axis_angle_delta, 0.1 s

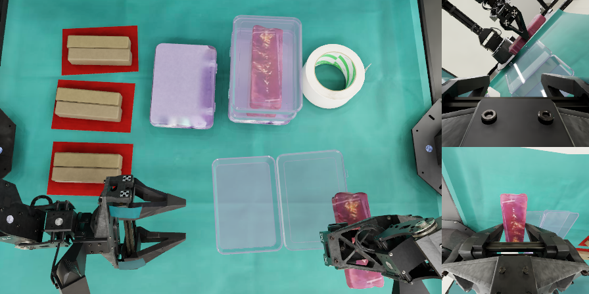R -156 -219 99, 0 0 -100, -12 99 0, 54. L -130 59 130, 3 -100 -9, -67 4 -74, 64. Camera -134 10 680, 21 -3 -98, 0 -100 3

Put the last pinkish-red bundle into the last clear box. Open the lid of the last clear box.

right position: 1.2 3.8 -0.1; rotation: -0.01 -0.01 -1.00 2.4; gripper: 3.9
left position: 1.3 0.3 -1.5; rotation: 0.30 0.93 0.23 6.2; gripper: 6.5
